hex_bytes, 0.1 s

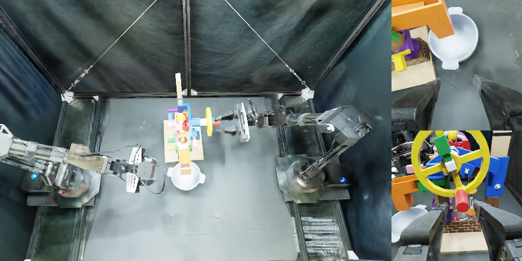R 99 851 427, -100 -1 -9, -9 2 100, 32. L -136 899 248, 65 76 9, -10 20 -97, 44. Camera 1043, 1 90 43, 100 -2 0

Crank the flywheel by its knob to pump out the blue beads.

800800800800800800751800800800800800800428
